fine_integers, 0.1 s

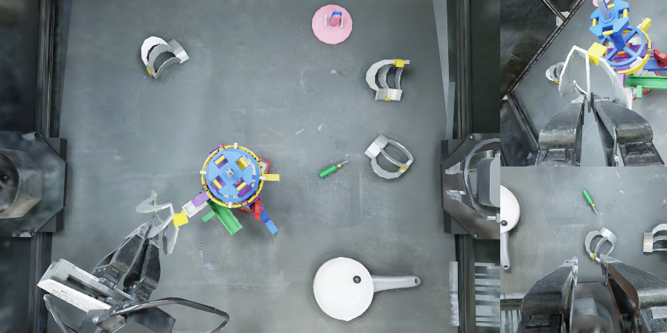R 3 -276 240, 2 42 -91, 100 0 2, 22. L -63 134 274, 78 -30 -55, -58 -68 -45, 2. Camera -4 6 721, 6 0 -100, 0 -100 0
326,-27625,24018,-19831,-19917,-4640,2186,-6317,13381,27387,-23907,12106,-14390,200

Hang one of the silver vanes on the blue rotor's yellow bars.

328,-27623,24023,-19842,-19914,-4624,2212,-4414,10118,27109,-25439,8459,-14972,0
